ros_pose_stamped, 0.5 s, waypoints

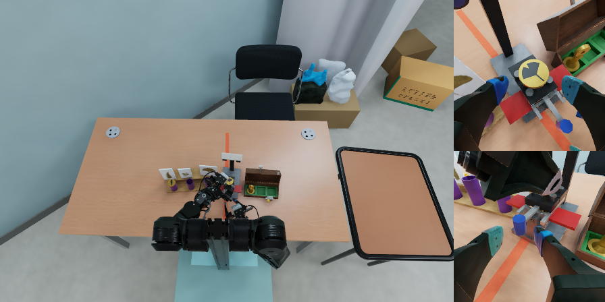R 244 -29 78, 88 46 -16, 46 -89 -1, 35. L 325 -16 118, 64 -51 -57, -64 -77 -3, 64. Camera -179 -37 1311, 50 2 -87, 1 -100 -1
right_pose: {position: {x: 0.2436, y: -0.0291, z: 0.0781}, orientation: {x: -0.741, y: -0.178, z: -0.628, w: 0.157}}
right_gripper: {position: 0.0352}
left_pose: {position: {x: 0.3250, y: -0.0160, z: 0.1183}, orientation: {x: 0.830, y: -0.309, z: 0.440, w: 0.145}}
left_gripper: {position: 0.0637}

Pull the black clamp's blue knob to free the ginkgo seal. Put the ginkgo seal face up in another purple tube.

right_pose: {position: {x: 0.2575, y: -0.0209, z: 0.0750}, orientation: {x: -0.742, y: -0.180, z: -0.626, w: 0.158}}
right_gripper: {position: 0.0360}
left_pose: {position: {x: 0.3385, y: -0.0259, z: 0.1080}, orientation: {x: 0.829, y: -0.310, z: 0.442, w: 0.144}}
left_gripper: {position: 0.0641}
